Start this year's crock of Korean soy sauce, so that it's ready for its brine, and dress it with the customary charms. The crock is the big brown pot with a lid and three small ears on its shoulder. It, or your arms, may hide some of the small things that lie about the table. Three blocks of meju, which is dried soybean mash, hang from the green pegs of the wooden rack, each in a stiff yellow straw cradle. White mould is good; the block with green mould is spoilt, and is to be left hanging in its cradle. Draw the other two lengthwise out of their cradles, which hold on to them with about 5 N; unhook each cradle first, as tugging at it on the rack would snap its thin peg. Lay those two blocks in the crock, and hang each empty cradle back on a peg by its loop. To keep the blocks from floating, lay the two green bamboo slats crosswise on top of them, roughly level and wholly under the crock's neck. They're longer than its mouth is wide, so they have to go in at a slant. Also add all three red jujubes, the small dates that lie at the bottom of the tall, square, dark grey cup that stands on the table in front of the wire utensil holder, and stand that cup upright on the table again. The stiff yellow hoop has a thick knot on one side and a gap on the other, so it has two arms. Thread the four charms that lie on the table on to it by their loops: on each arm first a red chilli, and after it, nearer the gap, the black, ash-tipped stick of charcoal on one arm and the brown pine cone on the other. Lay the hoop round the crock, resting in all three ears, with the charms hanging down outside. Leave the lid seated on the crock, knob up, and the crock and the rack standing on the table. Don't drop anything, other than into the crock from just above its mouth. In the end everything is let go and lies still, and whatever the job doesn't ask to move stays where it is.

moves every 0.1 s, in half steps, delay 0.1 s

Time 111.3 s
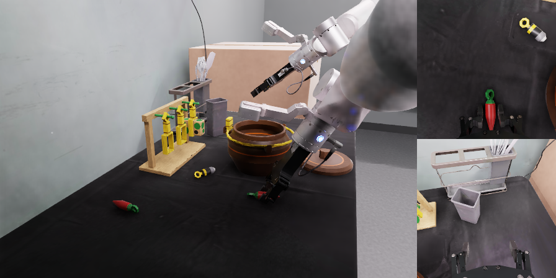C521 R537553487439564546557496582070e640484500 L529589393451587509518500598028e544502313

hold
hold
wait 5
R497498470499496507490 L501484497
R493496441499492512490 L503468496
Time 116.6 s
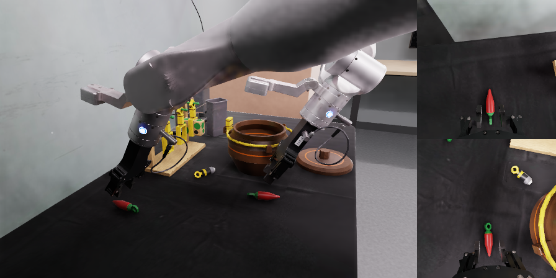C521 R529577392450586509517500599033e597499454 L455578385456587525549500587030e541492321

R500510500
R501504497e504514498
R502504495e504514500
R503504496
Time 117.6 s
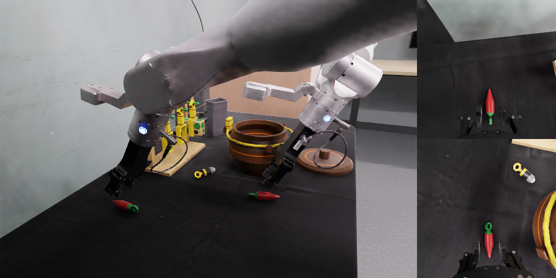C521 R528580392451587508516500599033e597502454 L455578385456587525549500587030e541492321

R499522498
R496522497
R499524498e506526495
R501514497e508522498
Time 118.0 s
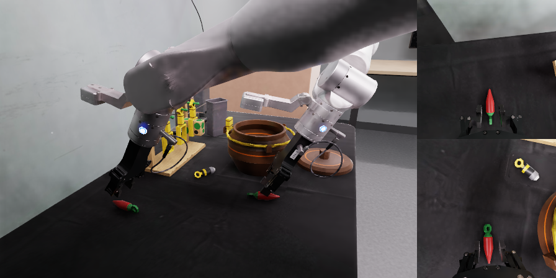C521 R528585392451587509516500599033e598504453 L455578385456587525549500587030e541492321

R503512496
R496512502
R498516501
R499516498
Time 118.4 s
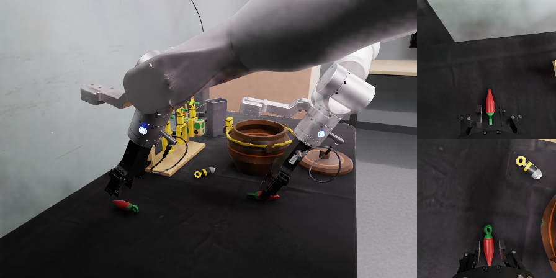C521 R527587392451587508517500599033e599507452 L455578385456587525549500587030e541492321

R500516496
R498510496
R501506497500500500466
R501500497500500500466
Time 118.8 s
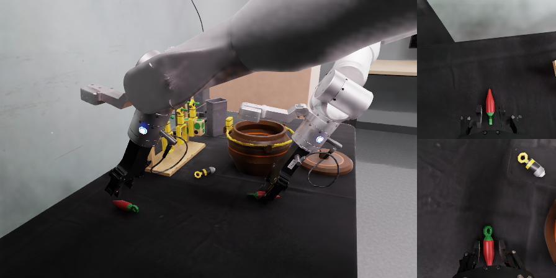C521 R527589392451587509517500599028e599508452 L455578385456587525549500587030e541492321

R503500496500500500478
R501500497500498500484
R501500497500498500484
R501500497500500500484
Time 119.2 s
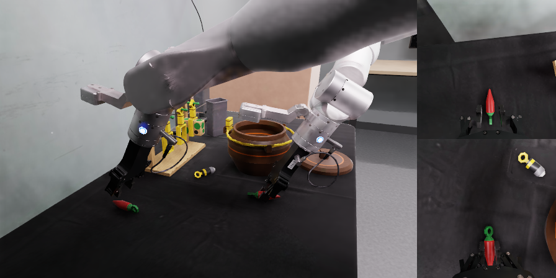C521 R527590392451587508517500599016e599508452 L455578385456587525549500587030e541492321

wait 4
R504472500498500501490
R508444498
R502408499492496511490
R497390499486492518490
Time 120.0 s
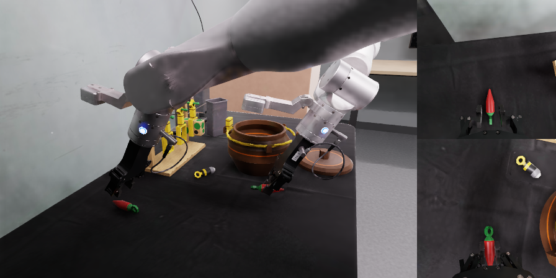C521 R529583391450586507516501599016e599506455 L455578385456587525549500587030e541492321

R496382506485490523490
R498380505483490524490
R510394515479490526490
R519404524478488529490
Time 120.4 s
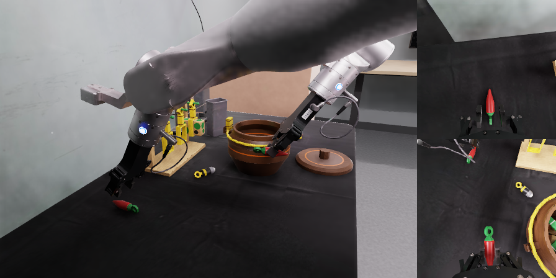C521 R529560391437578493508515599016e603499468 L455578385456587525549500587030e541492321

R537438540480488528490
R547462546480488528490
R537490535487494515490
R538502537488494512490
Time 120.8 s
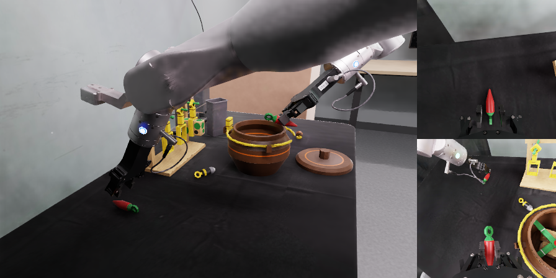C521 R535549398425562478495529596016e617497485 L455578385456587525549500587030e541492321

R545498540484490521490
R541508542487496515490
R544514539487494513490
R547512541483490520490
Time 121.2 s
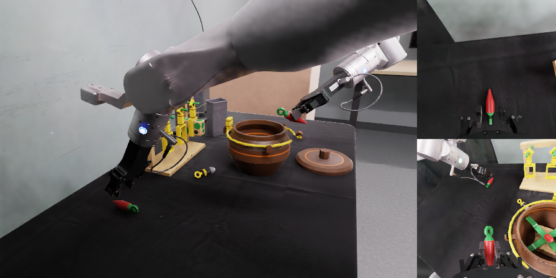C521 R543548404419549467485537592016e632499495 L455578385456587525549500587030e541492321

R541522547488496512490
R540532540488496512490
R541534538484492521490
R538546541488494512490
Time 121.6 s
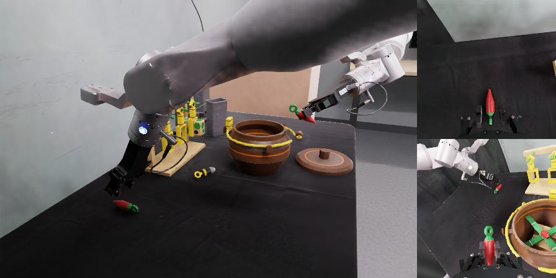C521 R550550411416533457473544586016e648500500 L455578385456587525549500587030e541492321

R533554535490494512490
R528552531486494518490e536532496
R530564534489496514490e530534492
R519556529492496511490
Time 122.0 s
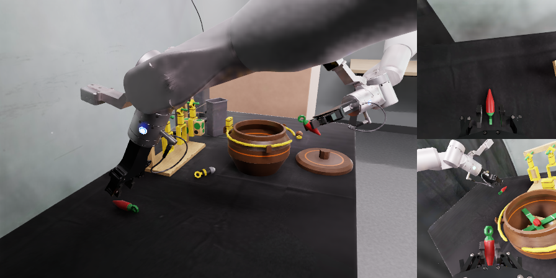C521 R557559417415518450463548580016e657504500 L455578385456587525549500587030e541492321

R507546523493496508490
R502540517495496507490
R502532513495498507490
R502520508
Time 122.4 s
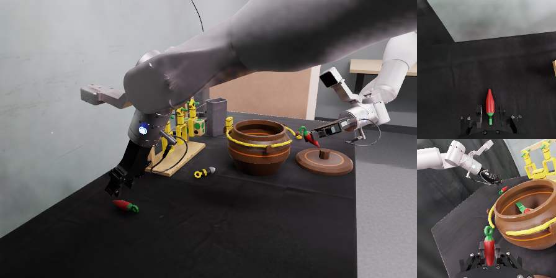C521 R559567421416510447458549576016e657509498 L455578385456587525549500587030e541492321

R494514505
R489508505
R487506504
R487508504
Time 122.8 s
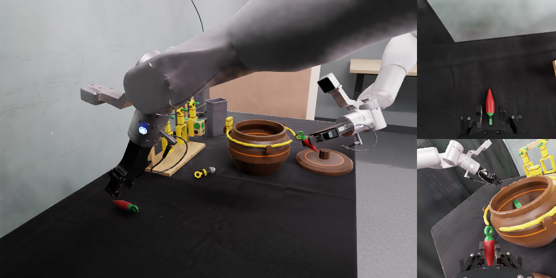C521 R558570422416509447457549576016e656511497 L455578385456587525549500587030e541492321

R487508504
R487508504
R492504502
hold
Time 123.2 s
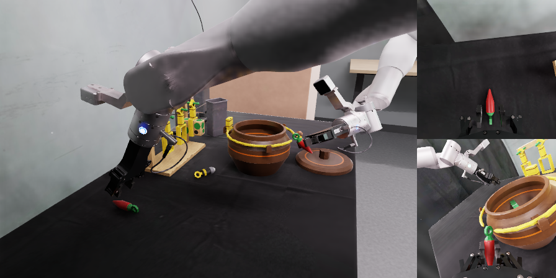C521 R555572423416508447457549576016e654512497 L455578385456587525549500587030e541492321

hold
hold
R499500507
R499502512
R499502516
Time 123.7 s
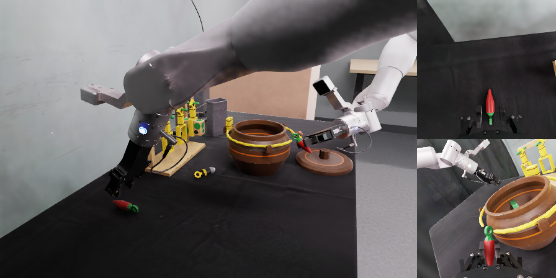C521 R555572423416508447457550575016e654512497 L455578385456587525549500587030e541492321

R501502520
R501500520
R501500520
R500498522500494500490
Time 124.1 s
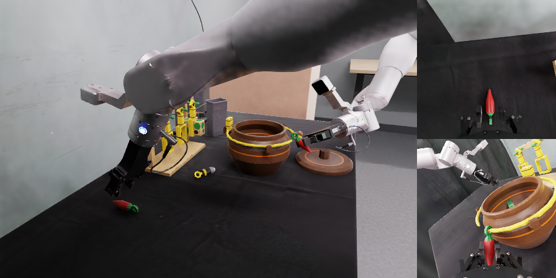C521 R555572426416508447457550575017e655512497 L455578385456587525549500587030e541492321

R501500524500488500490
R497498530503484501490
R496500529503482501490
R494498532503482501490
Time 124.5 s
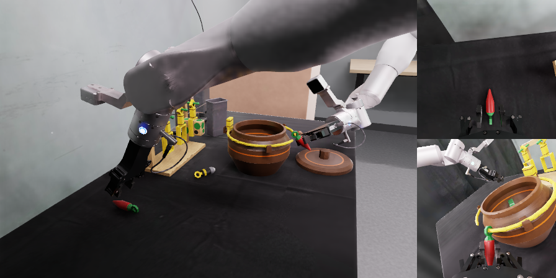C521 R556572428421508439451550571016e656510498 L455578385456587525549500587030e541492321

R494498529501480502490
R494498528501478502490
R491500527502478499490
R489498523502480499490
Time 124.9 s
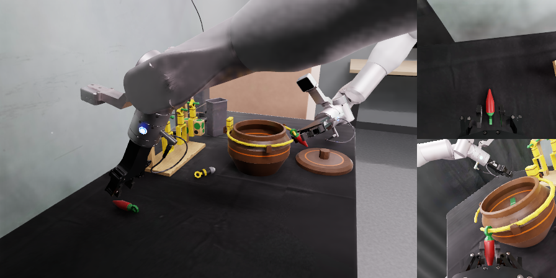C521 R556572434433508426439550561016e653509498 L455578385456587525549500587030e541492321

R490498521501484502490
R491498518501488502490
R492500515501488502490
R492498515501486502490
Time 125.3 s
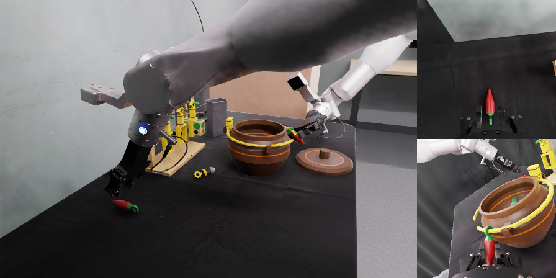C521 R555572437442508419432550554017e649509497 L455578385456587525549500587030e541492321

R490498516500486500490
R491498513500492500490
R494498505
hold
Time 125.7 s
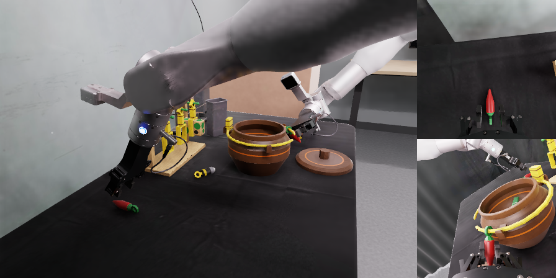C521 R554572439449508415428550548017e645510496 L455578385456587525549500587030e541492321

hold
hold
R498498501500500500514 L496514502
R498500501500500500514 L495528503
R501500502500500500512 L495538503
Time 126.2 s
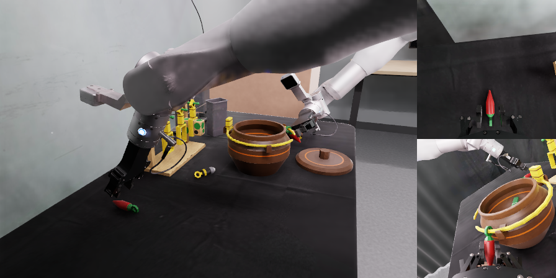C521 R554572439449508415428550548022e645510496 L455579386456586525549500587030e541493322

R502500504 L495540503
R513498522 L495540503
R525496541 L496540502
R526502556513498500500 L498524501500498500470
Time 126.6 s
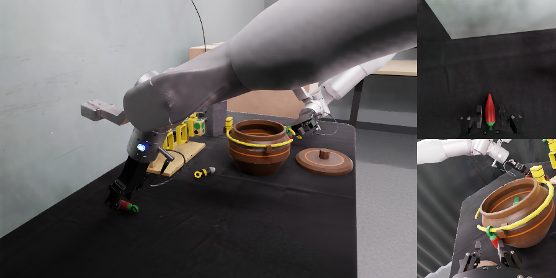C521 R556571441449508414427550547029e645509496 L453587387456586525549500587030e542497327

R523504556522492500500 L500510500500498500470
R519504551529488499500 L500500500500500500481
R516506546533486499500 L500498500500500500485
R512506543535486498500 L500498500500500500485
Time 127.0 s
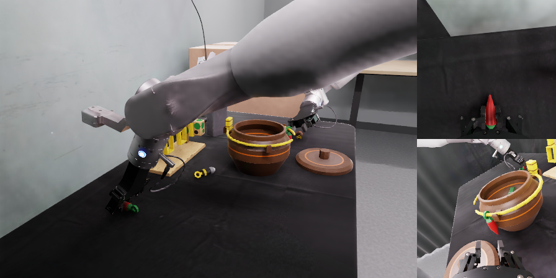C521 R560573451455522413424542550029e648504499 L453589386456587524549500587016e542499329

R512504543535484498500 L500500500500500500485
R512504543535484498500
R512504543536484500500
R514504542536486500500
